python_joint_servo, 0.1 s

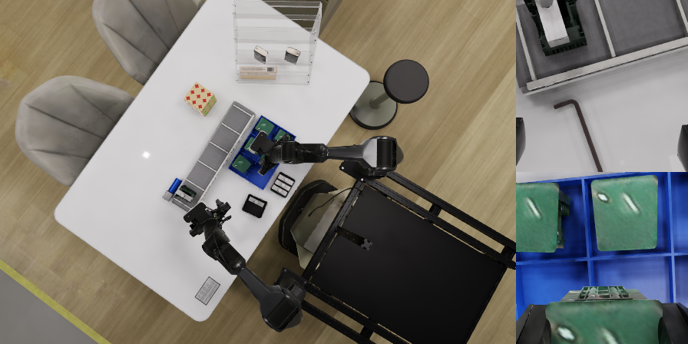R joints 30 103 -87 -5 56 39, 362 -84 147, 29 10 -95, -1 -99 -11, 50. L joints -11 105 -87 -5 53 7, 426 201 160, 44 -16 -89, -31 -95 2, 79. Camera 326 31 1187, 3 -4 -100, -83 -56 0
right.servo_j([0.530, 1.793, -1.514, -0.086, 0.986, 0.673])
right.gripper.move(0.050)
left.servo_j([-0.198, 1.835, -1.517, -0.095, 0.920, 0.121])
left.gripper.move(0.079)

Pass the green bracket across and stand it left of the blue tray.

right.servo_j([0.488, 1.823, -1.600, 0.103, 1.046, 0.716])
right.gripper.move(0.035)
left.servo_j([-0.199, 1.832, -1.506, -0.104, 0.913, 0.130])
left.gripper.move(0.080)
